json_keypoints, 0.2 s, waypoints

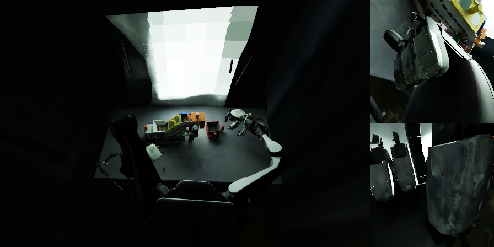R 543 -210 98, -16 75 -65, -98 -22 -1, 35, tips 30 101 74, 32 41 79, 27 73 8, 43 70 -3, 56 69 -17. L 226 259 120, 0 -3 -100, 82 -58 2, 31, tips 26 -97 80, 27 -40 82, 22 -72 16, 38 -71 6, 54 -70 -5. Camera -198 31 1221, 54 4 -84, 9 -100 2
{"right": {"points": [562.1, -299.5, 175.7, 569.2, -204.0, 98.4, 515.9, -215.9, 98.0], "thumb": [29.5, 101.2, 74.3], "index": [32.0, 41.2, 78.9], "middle": [26.7, 73.3, 8.0], "ring": [42.9, 70.4, -3.3], "little": [56.1, 69.2, -17.3]}, "left": {"points": [226.3, 262.9, 239.5, 247.0, 244.3, 120.1, 205.6, 273.5, 119.1], "thumb": [26.2, -97.4, 80.1], "index": [27.2, -40.2, 82.0], "middle": [21.6, -72.1, 16.5], "ring": [37.6, -71.4, 6.1], "little": [54.3, -69.7, -5.2]}}

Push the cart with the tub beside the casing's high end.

{"right": {"points": [562.0, -299.5, 175.6, 572.0, -203.3, 98.5, 513.2, -216.4, 98.0], "thumb": [29.6, 100.3, 74.1], "ring": [42.9, 70.4, -3.4]}, "left": {"points": [219.1, 258.1, 238.5, 241.1, 238.3, 118.8, 195.5, 271.6, 118.2], "thumb": [26.2, -97.2, 80.1], "index": [27.2, -40.3, 82.0], "middle": [21.6, -72.1, 16.4], "ring": [37.5, -71.4, 6.0]}}
